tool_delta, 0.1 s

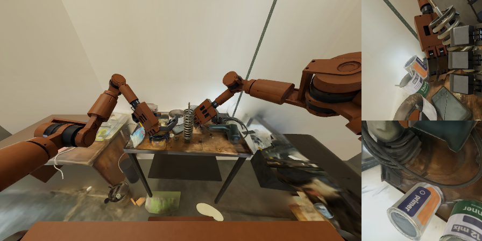R 242 446 616, 78 38 49, 58 -18 -79, 114, tips -130 -32 146, -214 -153 113, -203 -194 104, -176 -220 93. L -112 357 540, 46 0 89, 89 0 -46, 60, tips -135 57 130, -153 124 129, -129 152 128, -102 175 117. Base. Head 0 36. Camera 547, 0 59 81, 100 0 0

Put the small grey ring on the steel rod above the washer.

R500500499500500500500t500500500m500500500r501501501 L500500500500500500499t500501500m500500500 B500500500 E500500
